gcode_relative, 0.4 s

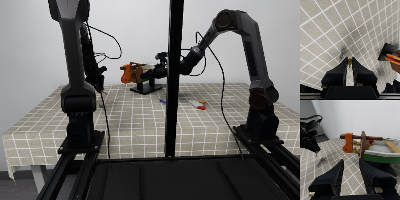R 376 73 132, 55 78 -31, 82 -58 0, 40. L 299 290 90, 28 -18 -94, 78 -53 33, 11. Camera -560 126 375, 92 -8 -37, -8 -100 0

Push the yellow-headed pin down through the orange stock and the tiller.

T1 G91 G1 X0.4 Y-0.4 Z0.5 A0.0 B0.0 C0.0 S40.5
T2 G91 G1 X16.3 Y-15.5 Z40.3 A4.6 B-13.7 C-7.6 S0.0
